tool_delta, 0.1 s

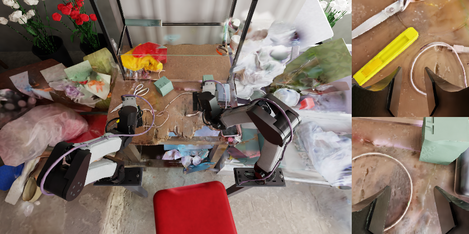R 122 815 541, -9 42 90, 99 -1 10, 68. L -218 816 450, -6 51 86, 100 -1 7, 35. Camera 855, -2 88 48, 100 2 0

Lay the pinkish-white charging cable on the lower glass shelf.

R488498508496500501490 L485498505497498503499
